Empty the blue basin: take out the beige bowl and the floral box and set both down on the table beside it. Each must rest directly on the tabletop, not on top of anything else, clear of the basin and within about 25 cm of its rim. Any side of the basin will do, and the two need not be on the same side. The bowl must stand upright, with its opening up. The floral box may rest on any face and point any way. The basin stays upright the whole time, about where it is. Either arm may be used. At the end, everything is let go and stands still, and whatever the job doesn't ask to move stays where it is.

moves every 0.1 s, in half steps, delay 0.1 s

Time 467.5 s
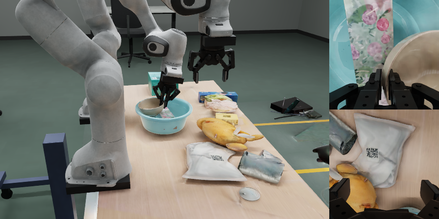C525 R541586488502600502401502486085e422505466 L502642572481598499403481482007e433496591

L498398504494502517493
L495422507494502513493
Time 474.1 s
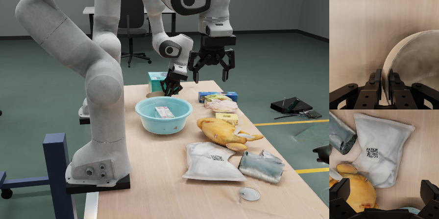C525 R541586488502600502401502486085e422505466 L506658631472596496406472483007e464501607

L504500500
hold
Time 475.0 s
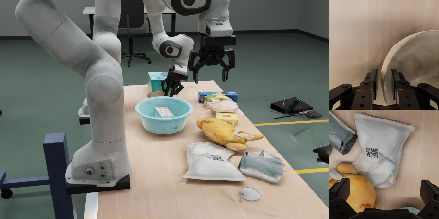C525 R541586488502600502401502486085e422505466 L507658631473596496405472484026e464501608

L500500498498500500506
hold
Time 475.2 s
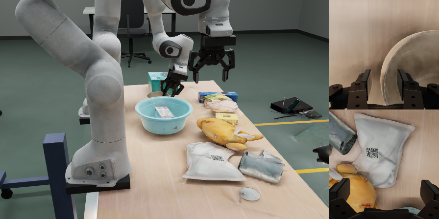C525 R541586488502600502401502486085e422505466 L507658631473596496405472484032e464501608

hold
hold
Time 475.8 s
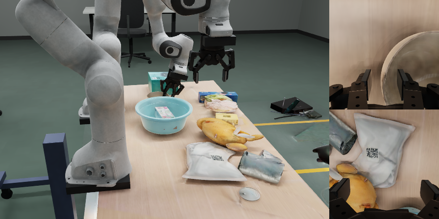C525 R541586488502600502401502486085e422505466 L507658631473596495405472484032e464501608

L502476500
L506452501
L509412493500498496500
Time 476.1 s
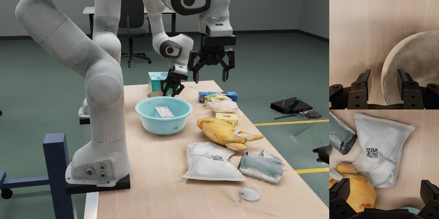C525 R541586488502600502401502486085e422505466 L507658631473596495405472484032e464501607

L512374485501496492500
L506362448500496486514
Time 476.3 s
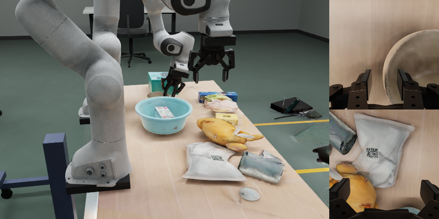C525 R541586488502600502401502486085e422505466 L509654632473596495405473483032e460500606

L500364413500496484514
L487396388500496484520
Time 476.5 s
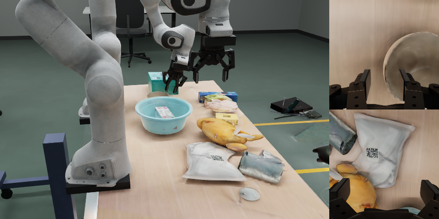C525 R541586488502600502401502486085e422505466 L511644630477597495405476482039e451498603

L476430380502496486512
L469456384503494488509
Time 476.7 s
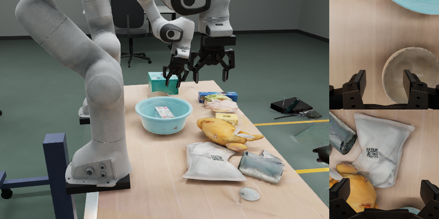C525 R541586488502600502401502486085e422505466 L513637622481598494404480483049e441496599

L466474389503494490512
L466484393503492490509
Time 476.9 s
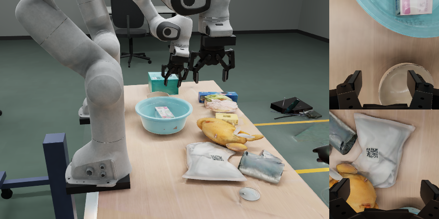C525 R541586488502600502401502486085e422505466 L512634614484599494403483482056e434496596

L470488396503492490507
L472492396503492488510
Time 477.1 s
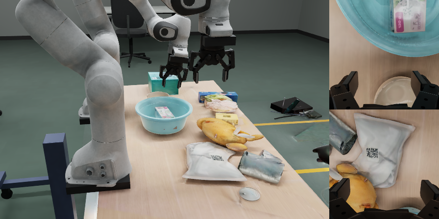C525 R541586488502600502401502486085e422505466 L510633604486599493403485481064e428497594

L476494399504492486510
L477496399504492484507
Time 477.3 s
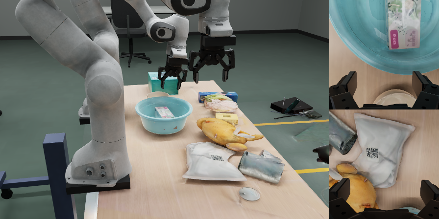C525 R541586488502600502401502486085e422505466 L509633596489599493403487481074e424497593

L477496401504492484509
L477498405504492484509
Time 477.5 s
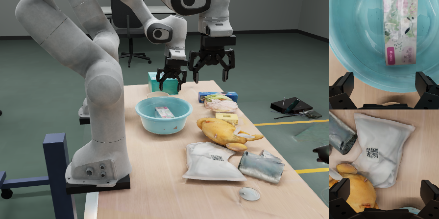C525 R541586488502600502401502486085e422505466 L509632588492599493403490480077e421498593

L478498415504492486507
L479498435503492488500
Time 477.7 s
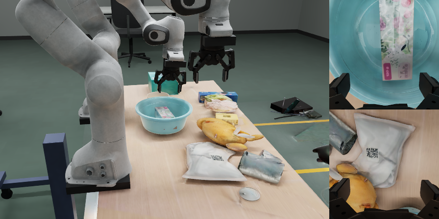C525 R541586488502600502401502486085e422505466 L508632583494600493402493479083e418498593

L482498448503494490500
L485500458503494492500
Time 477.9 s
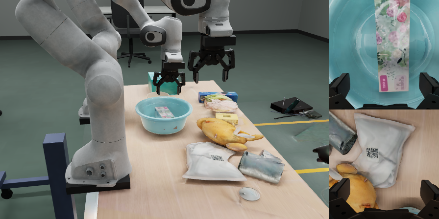C525 R541586488502600502401502486085e422505466 L508632577496600493402495479084e417499594

L486500464503494494500
L486500468503494494500
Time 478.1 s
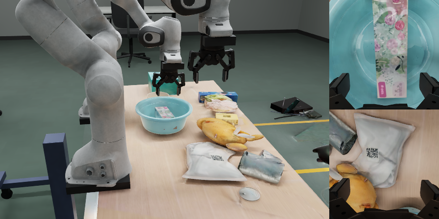C525 R541586488502600502401502486085e422505466 L507632574497600493402496479084e416499594

L487502474503494494500
L487502476503494494500
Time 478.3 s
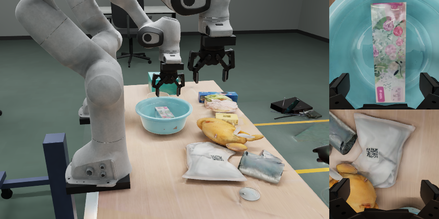C525 R541586488502600502401502486085e422505466 L507632572498600493402497478084e416499594

L486502480503494494500
L486502480502494496500
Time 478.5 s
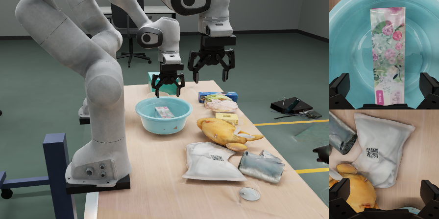C525 R541586488502600502401502486085e422505466 L507632570499600493402498478084e416499594

L488502481502494496500e479506493
L487502486502496496500e479506492
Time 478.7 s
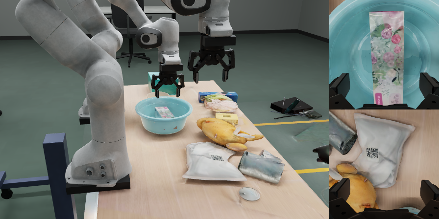C525 R541586488502600502401502486085e422505466 L507632568499600493403498478084e415499594

L491500493504496496500
L494500501504496496500
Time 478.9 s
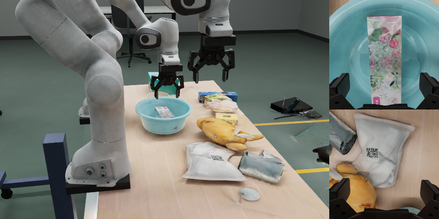C525 R541586488502600502401502486085e422505466 L506632567499600493402498478084e415499594

L495500506504494496500
L497498508502494496500
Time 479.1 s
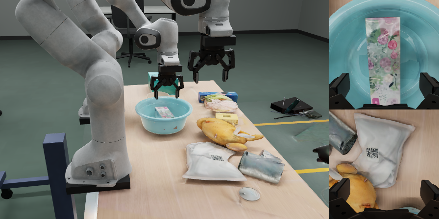C525 R541586488502600502401502486085e422505466 L506632566500600493402498479084e415499593

L495498507502494496500
L495500509502494496500
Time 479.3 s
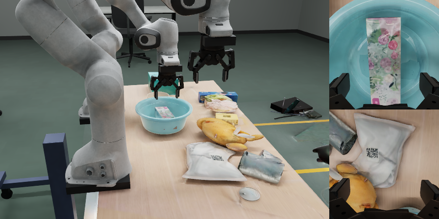C525 R541586488502600502401502486085e422505466 L506632566500600493403498478084e415499593

L495500507
L495500506
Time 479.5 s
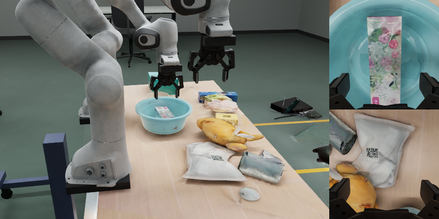C525 R541586488502600502401502486085e422505466 L505632567501600494403499476084e414500593

hold
hold
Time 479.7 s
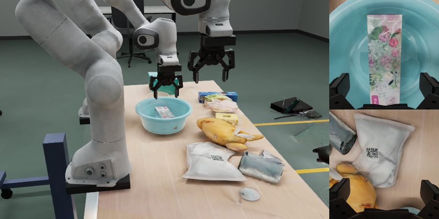C525 R541586488502600502401502486085e422505466 L505632567502600494403500475084e413500593

hold
hold
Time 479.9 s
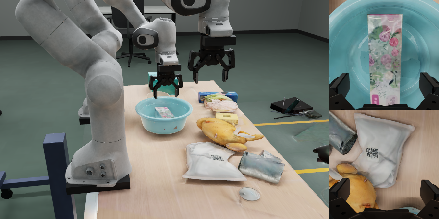C525 R541586488502600502401502486085e422505466 L505632567502600494403501475084e412500593

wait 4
L503522494
L503546492
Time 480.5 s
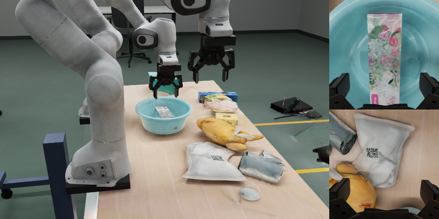C525 R541586488502600502401502486085e422505466 L505632567502600494403501475084e412500593

L501574490
L497596488
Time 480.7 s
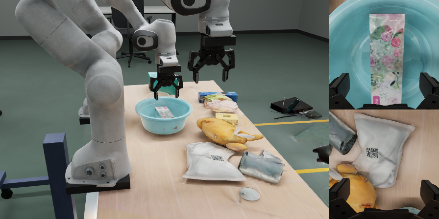C525 R541586488502600502401502486085e422505466 L506634567504600494403502474084e415499592

L495586487497504506500
L491594489499504508500
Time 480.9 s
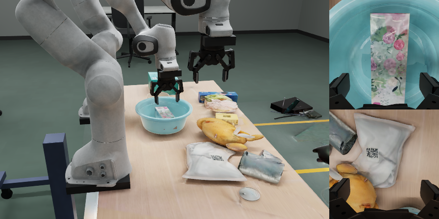C525 R541586488502600502401502486085e422505466 L506640567504600494404503474084e423498591

L493598487499504506500
L497588488498506504500
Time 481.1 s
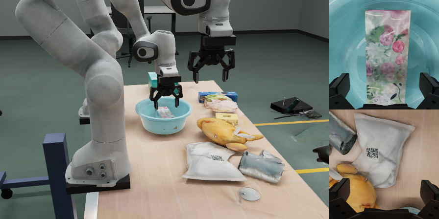C525 R541586488502600502401502486085e422505466 L506646567503600494404502473084e433497590

L500578486497506506500
L504556486499506506500
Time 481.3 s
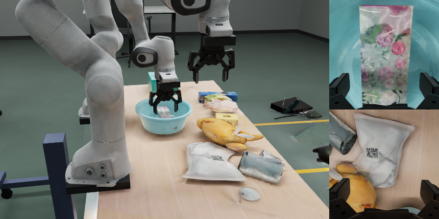C525 R541586488502600502401502486085e422505466 L504653566503600494404501473084e445497588

L509534489500506504500
L511518489498504502460
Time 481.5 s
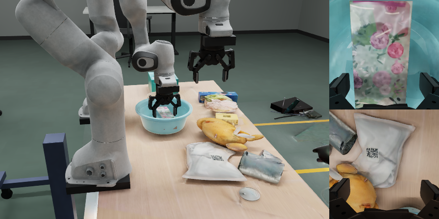C525 R541586488502600502401502486085e422505466 L504655566502600494404501473084e449498587

L511510491498504502460
L509506493498506502460
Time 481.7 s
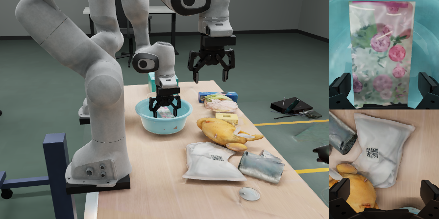C525 R541586488502600502401502486085e422505466 L504656566502600494404500473071e452498586

L509506495500506500460
L507506495500504502460
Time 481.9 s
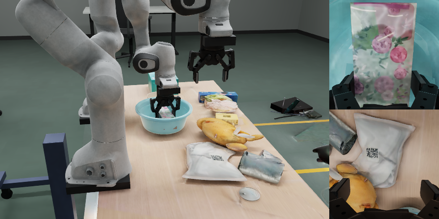C525 R541586488502600502401502486085e422505466 L505656566502600494403500474058e452498586

L502506496500502502460
L502506496500502502460
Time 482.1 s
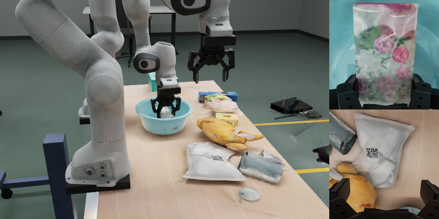C525 R541586488502600502401502486085e422505466 L505656565502600494403500474051e453498586

L500506498500502502460
L500506498500502502460
